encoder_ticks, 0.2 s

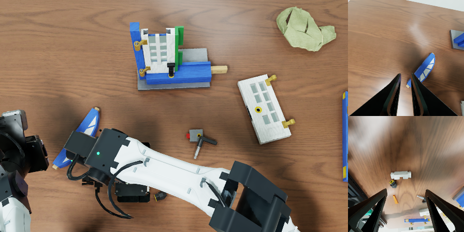R joints 66 128 105 -73 8 -24, 189 111 80, 8 -15 -99, 100 0 8, 74. L joints 31 57 31 -25 18 15, 254 352 132, 66 7 -75, 17 -98 6, 19. Camera 34 36 901, 34 0 -94, 0 -100 0
2802,3504,3247,1215,2135,1774,74,2405,2702,2396,1767,2249,2215,19

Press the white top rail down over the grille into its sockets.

2807,3550,3296,1187,2102,1746,75,2426,2687,2413,1738,2215,2220,19
